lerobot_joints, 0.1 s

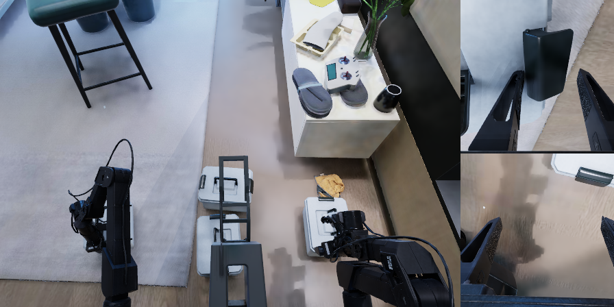R joints 1 -1 -1 3 4 -7, 101 -317 341, 25 8 -97, 13 -99 -5, 93. L joints 48 99 -46 -13 -42 108, 177 530 158, -18 -1 -98, -97 -16 18, 43. Camera -119 7 1291, 53 0 -85, -3 -100 -2
{"right_j1.pos": 1.2, "right_j2.pos": -0.7, "right_j3.pos": -0.7, "right_j4.pos": 2.7, "right_j5.pos": 4.1, "right_j6.pos": -7.5, "right_grip.pos": 100, "left_j1.pos": 47.9, "left_j2.pos": 99.0, "left_j3.pos": -46.1, "left_j4.pos": -12.7, "left_j5.pos": -41.6, "left_j6.pos": 108.0, "left_grip.pos": 47}

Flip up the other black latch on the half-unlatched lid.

{"right_j1.pos": 1.6, "right_j2.pos": -0.7, "right_j3.pos": -0.2, "right_j4.pos": 2.2, "right_j5.pos": 3.7, "right_j6.pos": -7.5, "right_grip.pos": 100, "left_j1.pos": 47.5, "left_j2.pos": 99.4, "left_j3.pos": -46.7, "left_j4.pos": -11.5, "left_j5.pos": -41.2, "left_j6.pos": 107.9, "left_grip.pos": 46}
